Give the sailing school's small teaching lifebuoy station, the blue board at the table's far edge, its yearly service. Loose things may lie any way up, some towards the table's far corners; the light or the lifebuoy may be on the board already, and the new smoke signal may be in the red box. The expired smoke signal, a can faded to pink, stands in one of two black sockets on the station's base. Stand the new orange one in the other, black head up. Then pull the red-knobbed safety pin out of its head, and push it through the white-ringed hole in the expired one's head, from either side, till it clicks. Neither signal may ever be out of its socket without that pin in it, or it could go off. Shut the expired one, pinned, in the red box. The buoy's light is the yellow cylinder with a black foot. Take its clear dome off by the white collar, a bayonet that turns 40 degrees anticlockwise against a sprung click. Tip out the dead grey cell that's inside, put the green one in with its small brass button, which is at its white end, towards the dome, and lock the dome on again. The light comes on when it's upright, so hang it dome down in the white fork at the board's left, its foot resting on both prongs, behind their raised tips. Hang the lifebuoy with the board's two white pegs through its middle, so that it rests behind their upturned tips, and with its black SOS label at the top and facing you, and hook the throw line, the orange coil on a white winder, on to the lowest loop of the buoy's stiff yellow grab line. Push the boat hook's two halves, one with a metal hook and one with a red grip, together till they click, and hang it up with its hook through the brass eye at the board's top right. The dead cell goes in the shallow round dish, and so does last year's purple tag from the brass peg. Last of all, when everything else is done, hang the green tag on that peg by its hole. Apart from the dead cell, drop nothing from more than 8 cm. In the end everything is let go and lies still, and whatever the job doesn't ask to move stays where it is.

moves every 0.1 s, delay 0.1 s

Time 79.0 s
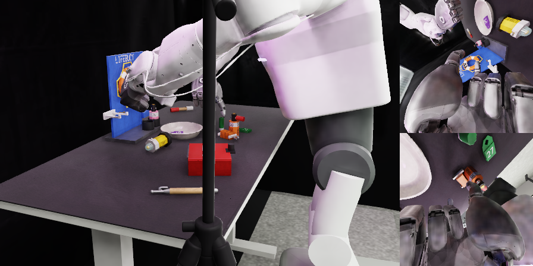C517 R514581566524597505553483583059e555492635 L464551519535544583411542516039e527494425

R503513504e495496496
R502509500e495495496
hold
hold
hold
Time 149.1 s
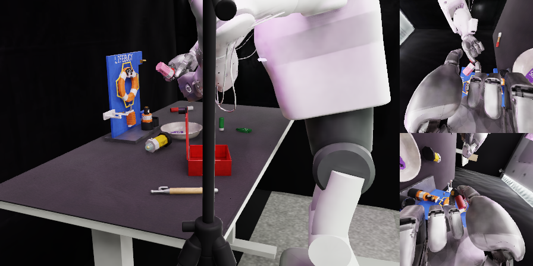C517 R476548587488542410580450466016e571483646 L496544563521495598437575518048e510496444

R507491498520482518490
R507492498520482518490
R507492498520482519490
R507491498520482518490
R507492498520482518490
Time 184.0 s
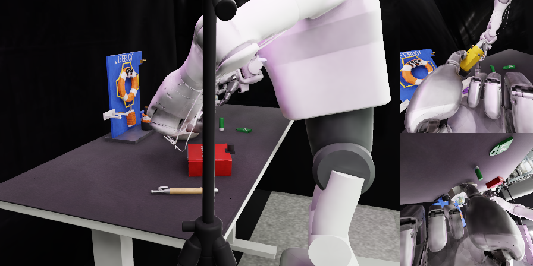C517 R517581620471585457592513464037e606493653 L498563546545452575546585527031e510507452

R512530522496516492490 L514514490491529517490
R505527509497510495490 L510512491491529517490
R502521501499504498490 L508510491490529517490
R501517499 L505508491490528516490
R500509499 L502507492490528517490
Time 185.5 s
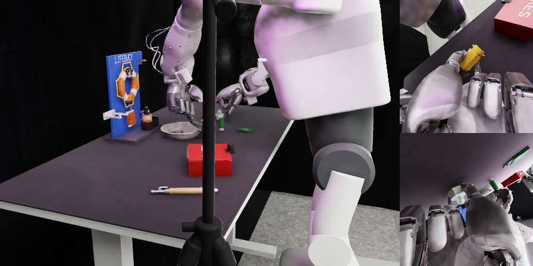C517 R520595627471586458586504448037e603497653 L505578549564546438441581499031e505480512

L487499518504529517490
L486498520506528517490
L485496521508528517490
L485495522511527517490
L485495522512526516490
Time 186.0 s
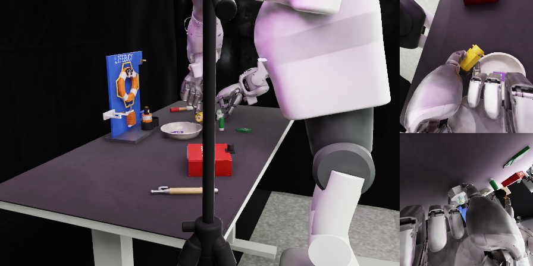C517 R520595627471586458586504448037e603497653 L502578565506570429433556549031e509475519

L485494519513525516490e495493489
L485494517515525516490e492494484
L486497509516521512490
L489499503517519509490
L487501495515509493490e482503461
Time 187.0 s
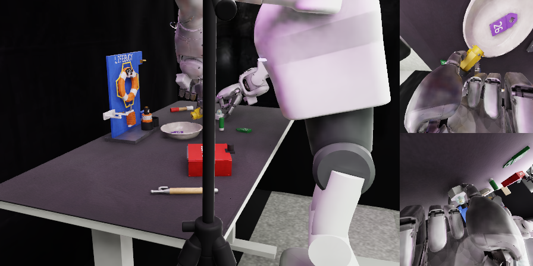C517 R520595627471586458586504448037e603497653 L498579576513599490468514594031e499482493

L488506488506499479490
L491506490504500485490
L494504492501500493490
L495502492
L494500493
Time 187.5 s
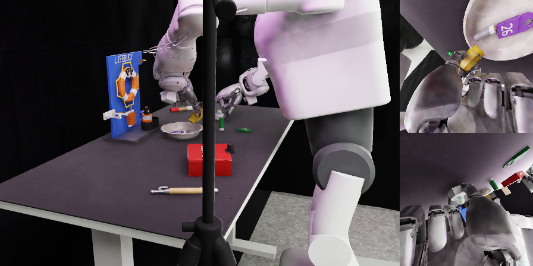C517 R520595627471586458586504448037e603497653 L496580575537593500471512595031e499491488

L494501493
L495501492
L495501492
L496500495
L498500497
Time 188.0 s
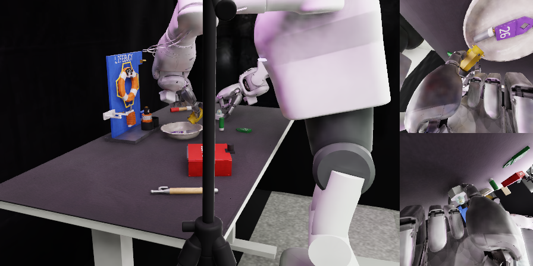C517 R520595627471586458586504448037e603497653 L495580574536593499470513595031e499490488

hold
hold
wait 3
R501503500499501499490
R502506500
R501503500
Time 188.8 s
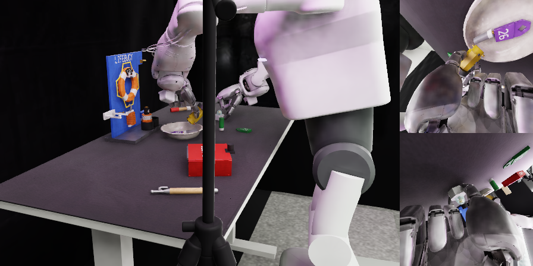C517 R521596627472586458585503448037e603497653 L495580573536593498470513595031e498490488

hold
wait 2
R500500500500500499523 L506491503500499499490
R500500500500500499523 L513482506499498499490
R500500500500500500518 L510484505492489495490
L506489502487480490490
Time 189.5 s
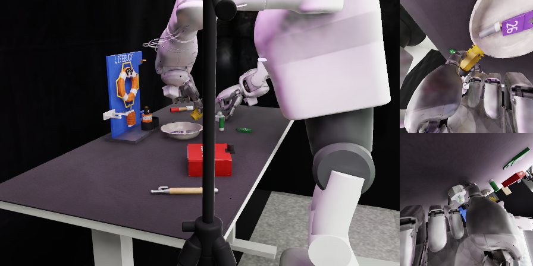C517 R521596627472586458585502448054e604496653 L499575575541591496463521591031e498487487

R504488506 L507489500487478487490
R508476512 L508488498488477485490
R507479512493500495500 L508487497490477483490
R505486509486501490500 L508487497491477482490
R506490506480503488500 L508487498493477481490
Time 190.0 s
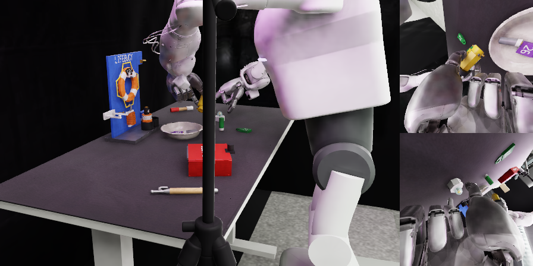C517 R524589631479583448584489448055e609493653 L503569574568574502441553561031e498486482

R508493503475505486500 L507486499495478480490
R509493500474508485500 L506487499495478479490
R510492498474510486500 L507487500496478478490
R511492497474511487500 L505487500497479478490
R511491496474511488500 L504487500497479478490
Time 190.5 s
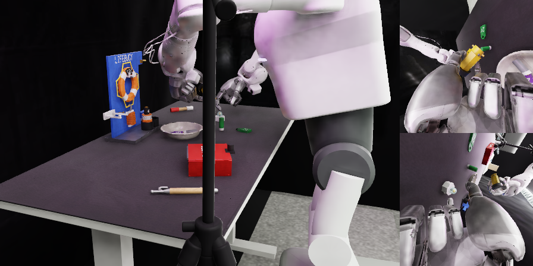C517 R529584631486553416567442452055e609492653 L506561574586542530450581531031e499489474

R510491494474512488500 L504487500497479477490
R510492492475513488500 L503488500497480477490
R508492489475513488500 L502488500497481477490e501496490
R507493487475513489500 L502488500497482476490e501493492
R505493485474513489500 L501488500496482476490
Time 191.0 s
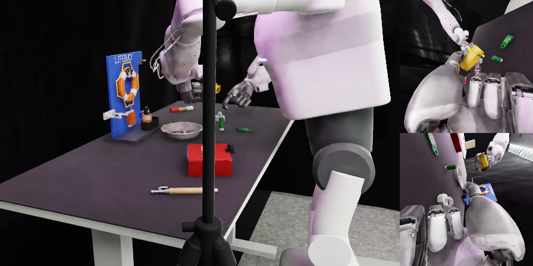C517 R533580627470512405541412476055e610493653 L508554574579505561483598513031e500491466

R503493483474514489500 L502489499496482475490
R501494481474514489500 L502488499497483474490
R500494480474513489500 L501489499496485474490e502496492
R498495479475513489500 L500489499496485474490e501493494
R497496478475513489500 L500488499496485474490
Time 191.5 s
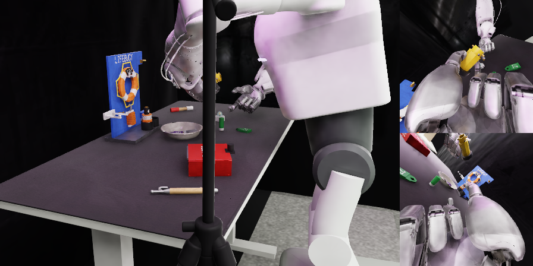C517 R533576617444476421519403515055e610495652 L509547574550477583530595508031e502492460

R496497477475513489500 L500489498496486473490
R495498477475513488500 L500488499497487472490
R495499477475513487500 L499488499497488472490e503499492
R495501477475513486500 L499488499497488472490e503498493
R496503477475512486500 L498488499497489472490
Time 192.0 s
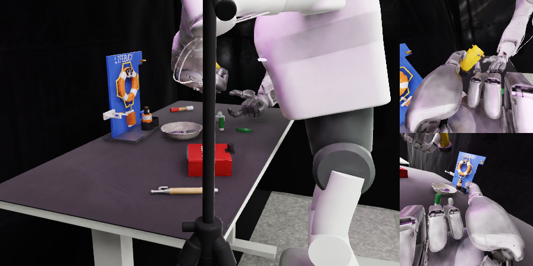C517 R530576604419462455507418557055e608499652 L510540573511466593573567516031e504493455

R497504477476511486500 L497488498497490472490
R499505478476512485500 L496488498497490471490
R500507478476512485500 L495488498497490471490
R501509479475511485500 L495488498498490471490
R501509480475511485500 L494489498498491471490
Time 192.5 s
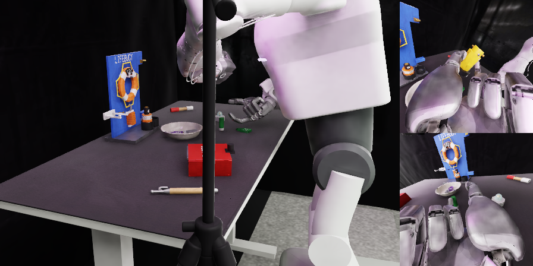C517 R530580593403476492504452588055e604505650 L507533572474475593593519531031e507494449

R502510481476512486500 L495489498498492472490
R504511482477513486500 L495489497498492473490
R505512485477514485500 L495491497499494476490e508510490
R505513487477514486500 L496493498499496480490e508512491
R504513490478515487500 L498495498499497485490
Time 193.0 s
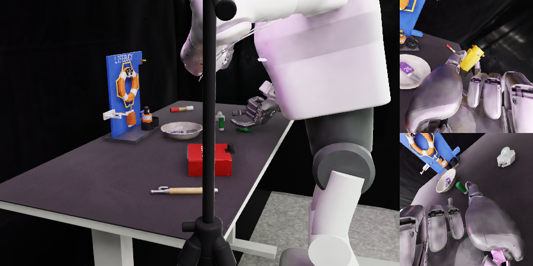C517 R532586584403508522521492597055e602512648 L505528571455496589587476543031e510497445

R504512493479516488500 L499495499500497489490
R502509495482514490500 L499498499500499494490
R501506496485512492500 Le505510497
R495505500492507496500 Le506512497
R488506504498502499500
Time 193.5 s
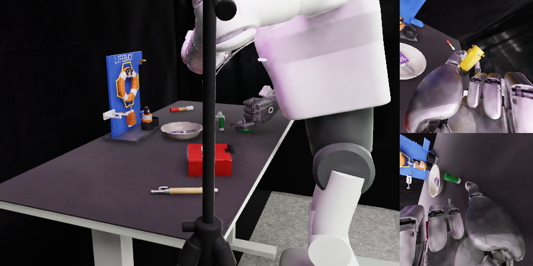C517 R532591582413533538544514589055e603517645 L504526571453501588583467545031e512499443

R492503503e505504498
R498500500e507503499
R502501500
hold
hold
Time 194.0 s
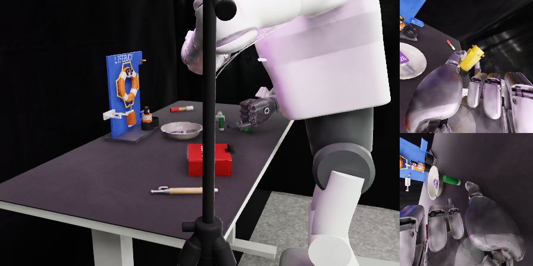C517 R530591583413533538544515588055e604519644 L504526571453501588583467545031e512500443

hold
R490504503499504500477
R480507506498508500477
R479507507498506500492
R481507508499503500500e505510493
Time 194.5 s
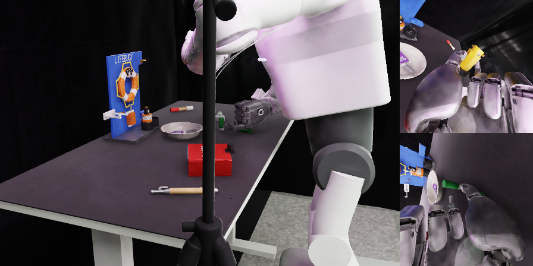C517 R524594585417534544551516585032e602521643 L504526571453501588583467545031e512500443

R485504506e509509494
R493505504
R496502502
hold
hold
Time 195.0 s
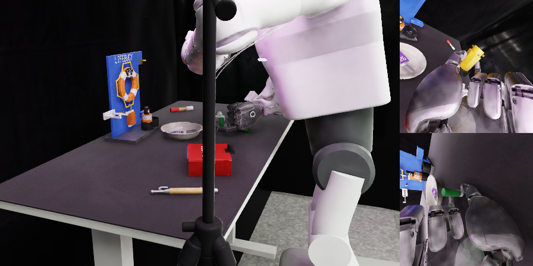C517 R519595587417534544552516584032e603524641 L504526571453501588583467545031e512500443

hold
R499500501500500500468
R500500501500500500468
R500500500500500500489
R500500500500500500489
R500500500500500500489
